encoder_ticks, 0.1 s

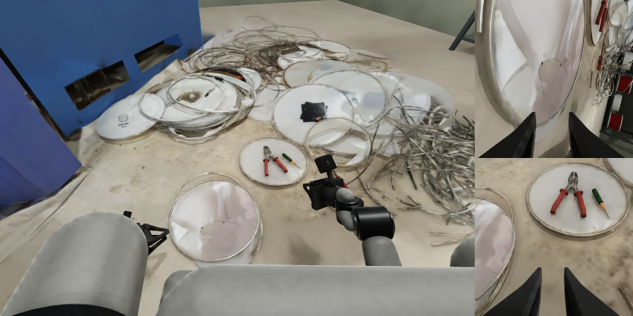R joints 35 15 1 -146 -13 51 -31, 470 -157 217, 75 31 -58, 38 -93 -1, 20. L joints 26 31 32 -97 62 77 -34, 361 294 99, 51 -70 -49, 29 -40 87, 28. Torso joints 14. Base. Camera 64 60 748, 70 1 -71, 1 -100 0
2443,2219,2060,389,1895,2624,1690,20,2340,2399,2413,948,2755,2923,1657,28,14,0,0,2048

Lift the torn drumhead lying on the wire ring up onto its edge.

2443,2219,2060,389,1895,2624,1690,21,2340,2399,2413,947,2755,2923,1657,28,14,0,10,2042
